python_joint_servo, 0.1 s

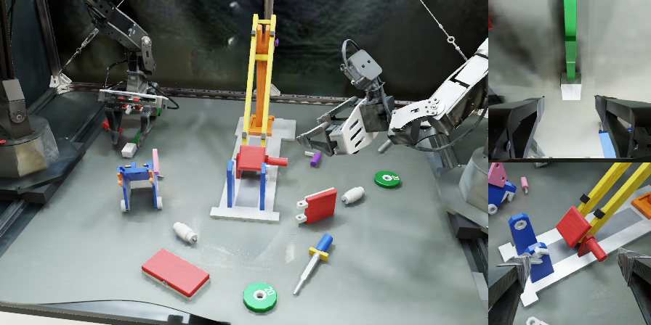R joints 35 -12 55 -90 56 125, -25 -115 175, 45 81 -39, 88 -48 2, 66. L joints 50 8 40 -17 66 -27, 115 288 35, -51 5 -86, -8 -100 -1, 53. Camera -745 -87 587, 82 11 -56, 13 -99 0
right.servo_j([0.607, -0.204, 0.953, -1.562, 0.984, 2.186])
right.gripper.move(0.066)
left.servo_j([0.871, 0.146, 0.704, -0.295, 1.149, -0.463])
left.gripper.move(0.053)

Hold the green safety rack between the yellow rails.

right.gripper.move(0.067)
left.servo_j([0.873, 0.163, 0.710, -0.298, 1.124, -0.455])
